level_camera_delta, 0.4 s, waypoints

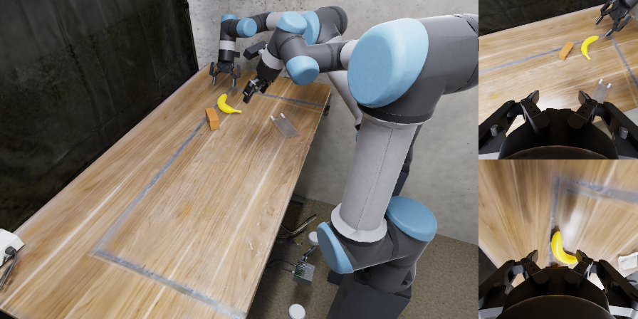R -72 711 1364, -10 90 -42, 97 -1 -25, 85. L 51 539 958, -32 91 27, 64 1 77, 85. Camera 790, 0 65 76, 100 0 0

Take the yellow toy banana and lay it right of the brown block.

R501492503501500500501 L500500500500500500501
